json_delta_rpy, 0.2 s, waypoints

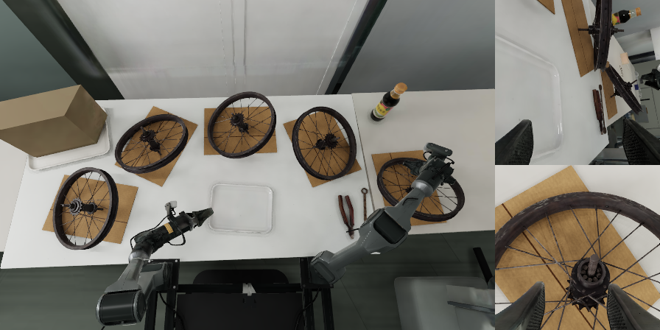R 319 -689 201, 25 -41 -88, -54 -81 23, 44. L 199 119 169, 48 -82 -32, -12 -42 90, 65. Camera 0 -10 1193, 34 -2 -94, -3 -100 1

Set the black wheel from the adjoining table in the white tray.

{"right": {"position": {"x": -6.6, "y": -11.7, "z": -3.3}, "rotation": {"roll": -0.9, "pitch": 1.4, "yaw": -0.5}, "grip": 0.44}, "left": {"position": {"x": -0.1, "y": -0.1, "z": 0.2}, "rotation": {"roll": 0.0, "pitch": -0.1, "yaw": -0.1}, "grip": 0.66}}
